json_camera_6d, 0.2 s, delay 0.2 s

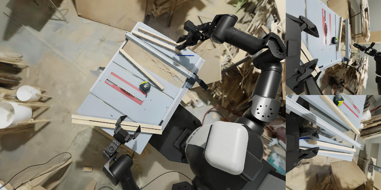R 251 -367 1006, -51 1 86, 23 -96 15, 37. L -56 156 861, 45 -52 72, 80 59 -7, 92. Camera 1023, 0 -15 -99
{"right": {"position": [0.251, -0.367, 1.006], "rotation": [-0.831, -0.269, -0.486, 0.226, -0.963, 0.146], "gripper": 0.037}, "left": {"position": [-0.056, 0.156, 0.861], "rotation": [0.392, -0.614, -0.685, 0.801, 0.594, -0.075], "gripper": 0.092}}

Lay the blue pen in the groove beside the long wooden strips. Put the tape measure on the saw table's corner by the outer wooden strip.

{"right": {"position": [0.314, -0.342, 1.009], "rotation": [-0.856, -0.185, -0.483, 0.129, -0.981, 0.146], "gripper": 0.032}, "left": {"position": [-0.026, 0.047, 0.904], "rotation": [0.535, -0.550, -0.641, 0.648, 0.754, -0.106], "gripper": 0.092}}
